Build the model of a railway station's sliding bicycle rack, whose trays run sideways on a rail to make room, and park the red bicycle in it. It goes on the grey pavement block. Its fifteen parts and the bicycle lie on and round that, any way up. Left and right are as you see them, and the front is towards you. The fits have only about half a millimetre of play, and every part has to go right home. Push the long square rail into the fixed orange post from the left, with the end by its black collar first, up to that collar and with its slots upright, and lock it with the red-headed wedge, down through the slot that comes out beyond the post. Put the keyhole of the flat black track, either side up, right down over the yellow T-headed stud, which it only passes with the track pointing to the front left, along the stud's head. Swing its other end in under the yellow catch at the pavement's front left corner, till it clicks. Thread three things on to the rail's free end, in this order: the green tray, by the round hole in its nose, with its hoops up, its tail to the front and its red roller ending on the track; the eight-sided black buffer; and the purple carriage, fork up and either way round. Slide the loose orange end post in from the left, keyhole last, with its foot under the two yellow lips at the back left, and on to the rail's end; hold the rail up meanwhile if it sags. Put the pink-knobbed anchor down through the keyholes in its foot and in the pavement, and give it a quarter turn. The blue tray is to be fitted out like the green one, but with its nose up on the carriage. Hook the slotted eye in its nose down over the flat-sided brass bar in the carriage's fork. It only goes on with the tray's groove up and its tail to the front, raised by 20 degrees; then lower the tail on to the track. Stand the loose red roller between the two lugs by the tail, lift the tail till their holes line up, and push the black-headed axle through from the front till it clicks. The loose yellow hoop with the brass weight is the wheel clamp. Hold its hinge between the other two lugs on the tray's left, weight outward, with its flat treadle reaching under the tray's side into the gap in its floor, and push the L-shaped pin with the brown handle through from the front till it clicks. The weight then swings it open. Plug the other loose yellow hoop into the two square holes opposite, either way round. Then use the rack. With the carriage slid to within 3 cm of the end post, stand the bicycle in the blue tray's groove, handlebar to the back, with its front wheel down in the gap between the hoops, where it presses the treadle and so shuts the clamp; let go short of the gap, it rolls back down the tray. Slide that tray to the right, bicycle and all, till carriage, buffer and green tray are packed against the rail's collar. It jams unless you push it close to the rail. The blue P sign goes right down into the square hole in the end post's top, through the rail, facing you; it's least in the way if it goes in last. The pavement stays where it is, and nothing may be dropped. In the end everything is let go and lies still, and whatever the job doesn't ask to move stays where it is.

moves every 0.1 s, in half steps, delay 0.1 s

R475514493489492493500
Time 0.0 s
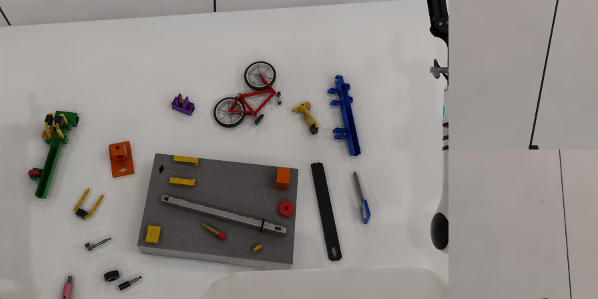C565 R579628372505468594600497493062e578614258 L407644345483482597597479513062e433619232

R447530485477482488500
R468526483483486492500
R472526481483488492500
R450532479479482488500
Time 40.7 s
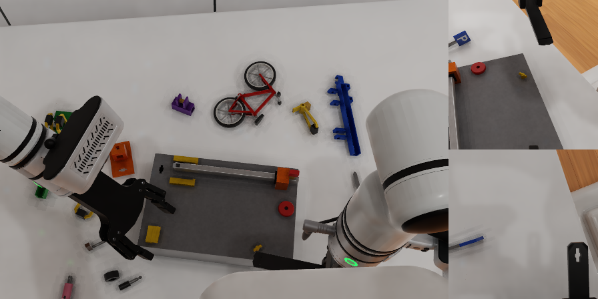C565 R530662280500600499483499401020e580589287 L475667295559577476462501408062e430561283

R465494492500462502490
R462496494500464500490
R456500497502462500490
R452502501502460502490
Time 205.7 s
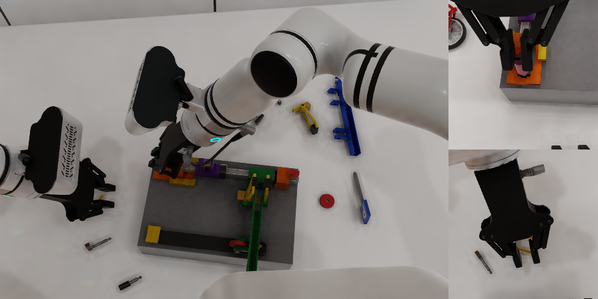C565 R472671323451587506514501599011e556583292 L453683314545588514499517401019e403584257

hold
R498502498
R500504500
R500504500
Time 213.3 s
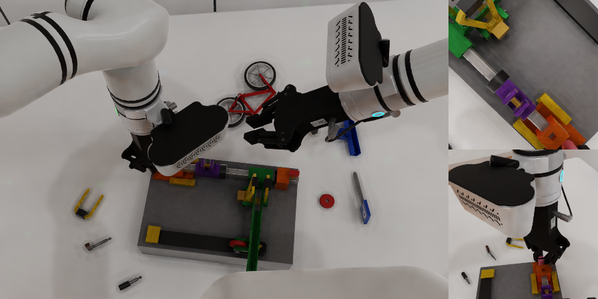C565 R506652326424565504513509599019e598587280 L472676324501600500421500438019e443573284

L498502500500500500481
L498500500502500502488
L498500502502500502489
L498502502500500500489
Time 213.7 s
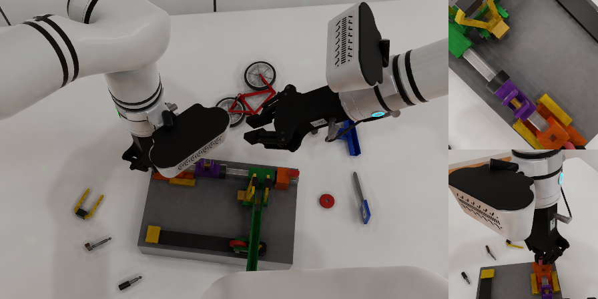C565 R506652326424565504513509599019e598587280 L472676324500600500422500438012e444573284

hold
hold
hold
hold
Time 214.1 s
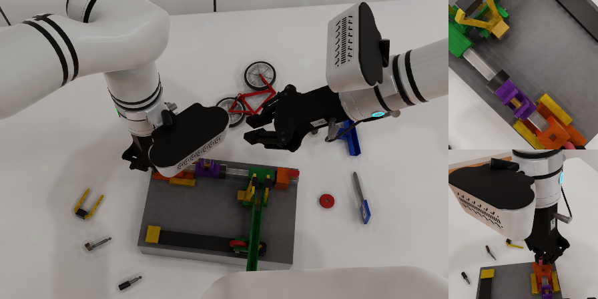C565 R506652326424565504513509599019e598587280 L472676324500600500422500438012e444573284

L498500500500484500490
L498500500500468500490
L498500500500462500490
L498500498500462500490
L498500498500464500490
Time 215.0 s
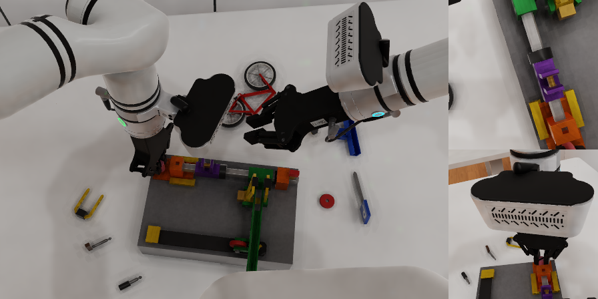C565 R506652326424565504513509599019e598587280 L472676324500600500466500406012e443573284

L498500500500462500490
L498500500500462500490
L498500498500464500490
L498500498500462500490
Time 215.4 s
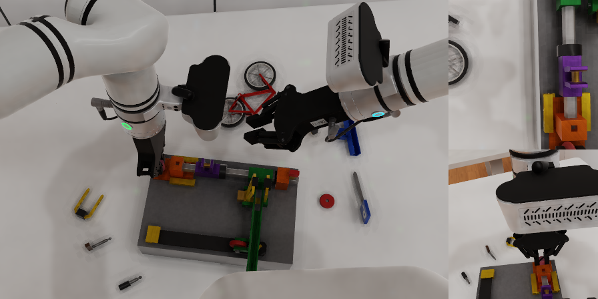C565 R506652326424565504513509599019e598587280 L472676323500600500494500400012e442573284

L498500498500464500490
L498500500500464500490
L498500500502462500490
L500500500502462500490
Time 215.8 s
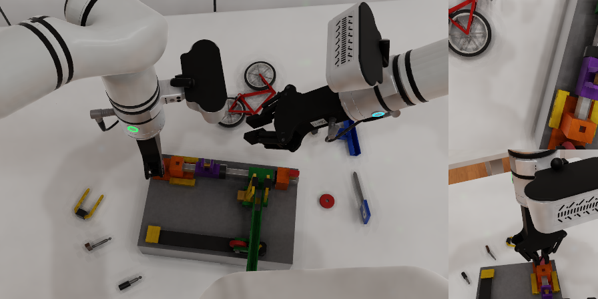C565 R506652326424565504513509599019e598587280 L472676323500600500522500403011e442573284

L500500500500464500490e496510498
L498500500500462500490e496510498
L498502496500462500490
L500500498500464500490
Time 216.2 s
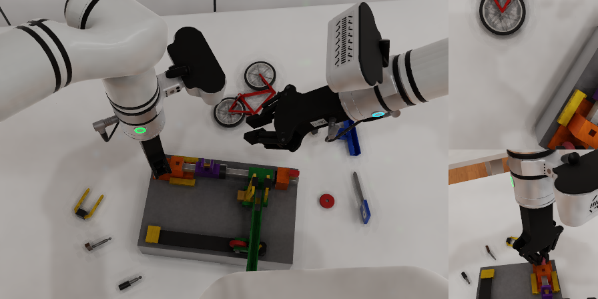C565 R506652326424565504513509599019e598587280 L472676323500600501549500413011e441573284

L498500498500464500490
L498500498500480500490
hold
hold
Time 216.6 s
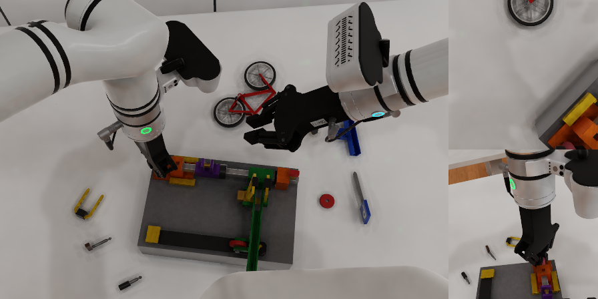C565 R506652326424565504513509599019e599587279 L472676323500600501562500421011e441573284

hold
R529496507498506500500 L498500500500498500514
R557492514498514500500 L498500500500498500507
R572490520498518498500
R570498519498522498500 L500474500
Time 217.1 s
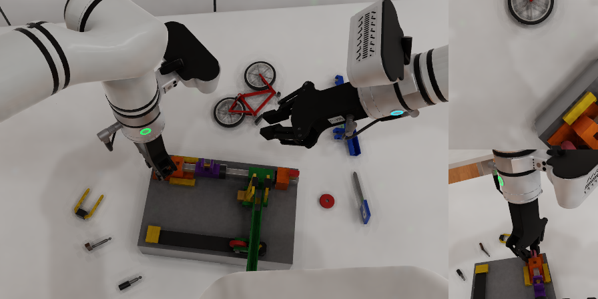C565 R513651328425566508519510598019e603586277 L472676322500600500562500422019e441573284

R570506523498528500500 L502448502
R559512516498524500500 L503446506
R556518518500528500500 L508456503502484498500
R558522520500534502500 L512460497500468498500
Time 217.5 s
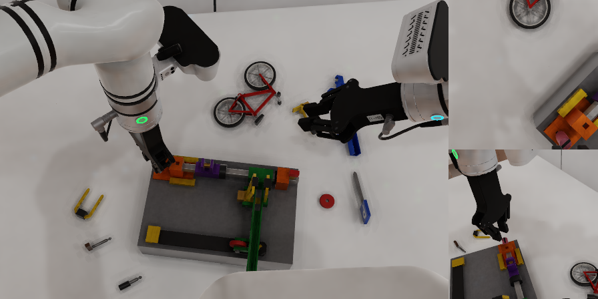C565 R527652333428566523539511591019e611585268 L472668322500600500567500425018e438568285

R561532516498536502505 L514468499500466496500
R553536513498536502505 L516476502500464496500
R547534509500536504500 L514480499500464498500
R548534507499536506500 L516480498500464498500
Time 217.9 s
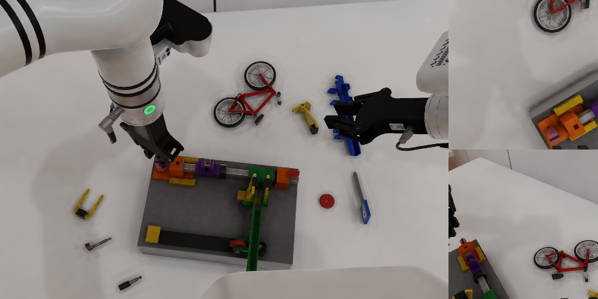C565 R538659336436565541562513577023e616587258 L474663321502600500585499447018e437565285

R546534505499536506500 L516480498500464496500
R542532502501536508500 L514480497500464496500
R542528500503534508500 L514480499500464496500
R544530499503536510500e502512462 L516478498500464496500
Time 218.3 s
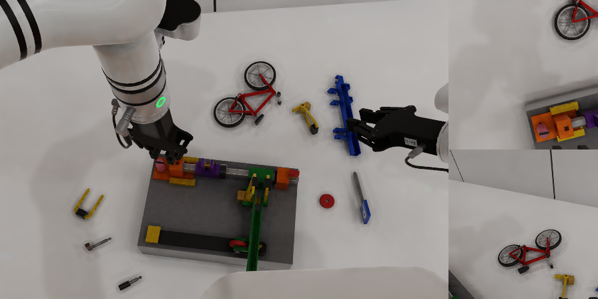C565 R548665337445561557580517558023e617590249 L477659320504600501596496473018e437563285

R541526496503534510500 L516478498498464498500
R539526494503534512500 L516480498498466498500
R535524494505534513500e479540446 L516480500500464496500
R531528489505536515500 L514480497498464496500
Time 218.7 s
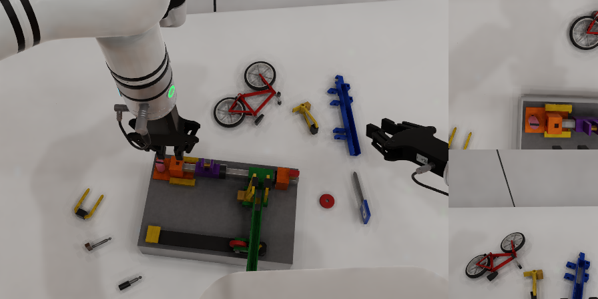C565 R557671337456555571590523537023e616594240 L480656319505600501600495501018e437560285

R521530488507534515500 L514480499498464496500
R511534487506534517500 L516480500498464496500
R484544482507528513500e441554466 L514480499498466496500
R462550482507526513500 L514482497498468498500
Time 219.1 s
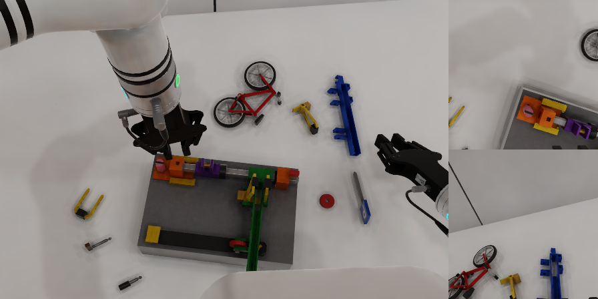C565 R560676335468548582594530519023e610602232 L482653319507600501597493525018e436559285

R459540484505520513500 L510486499500478498500e500502500
R479518494502508504500 L512484499500478498500e498502500
R496502502 L512486497498468498500
R500500500 L515484495496464496500
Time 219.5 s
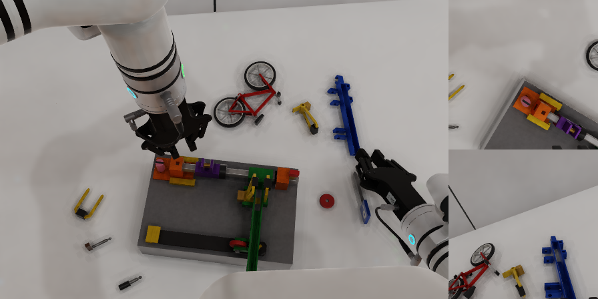C565 R555682332475545586593534510023e600610229 L484650318508600502587492548018e436558285

L516480498496464496500
L514478497498464498500
L516478498498464496500
L516480498496464496500
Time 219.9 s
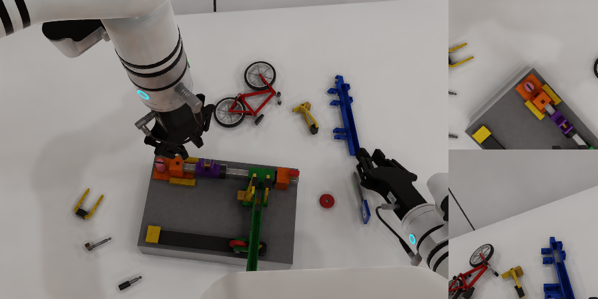C565 R555682332475545586593535509023e600610229 L487646317510599502570491571018e436556285

L514480499496464496500
Re505498509 L514480497498464496500
Re505496509 L514480497498464498500
R502498504 L516480498496466496500
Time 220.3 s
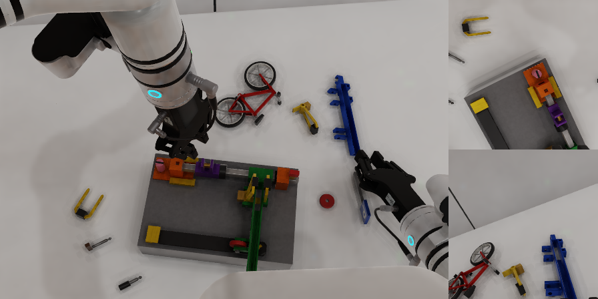C565 R554683332475545586593535509023e600610229 L489643316512599503547492588018e436554285

R504498504 L516480498496464496500
L514480499496464496500
L516478498496466496500
L514478497496464498500
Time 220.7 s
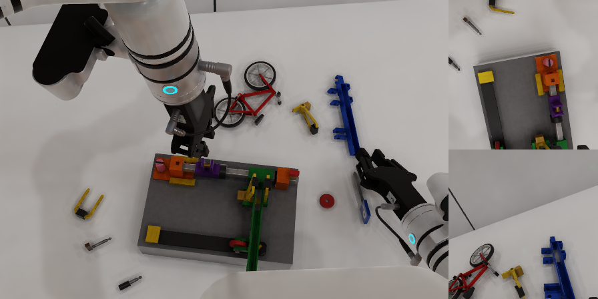C565 R555683332475545586593535509023e601610230 L491640316514599503524494597018e436552285

L516480498494464497500
L516480498494464495500
L516480498496464496500
L510486499498482498500
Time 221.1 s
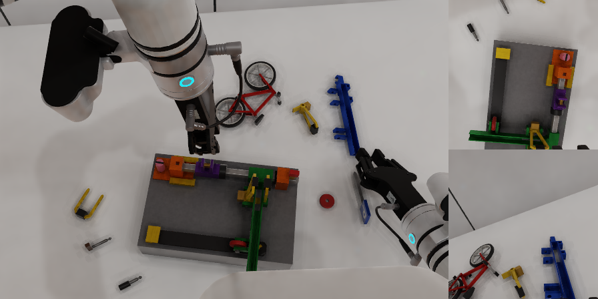C565 R555683332475545586593535509023e601610230 L494636315515599503492499600018e437550284

L510488499498484498500
L510486499498476496500
L510486499498478496500
L510486499496478498500
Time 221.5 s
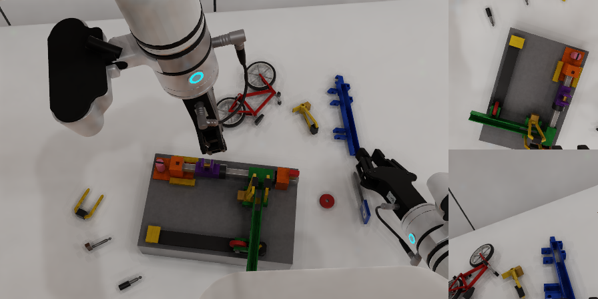C565 R555683332475545586593535509023e601610230 L495635314516599503480500598018e437548284

L512484499496476498500
L512486499498476498500
L508490501500488498500
L506494501
